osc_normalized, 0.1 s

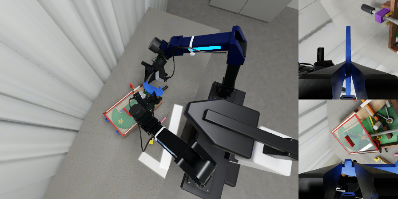R 432 -96 241, 26 77 -58, -75 -22 -62, 25. L 376 -51 211, 11 -92 -38, 52 37 -77, 8. Camera 303 190 962, 11 -26 -96, -92 -39 0

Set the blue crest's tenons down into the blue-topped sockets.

[-0.006, -0.020, 0.018, 0.000, 0.000, 0.000, 0.41, 0.000, 0.000, 0.000, 0.000, 0.000, 0.000, 1.00]
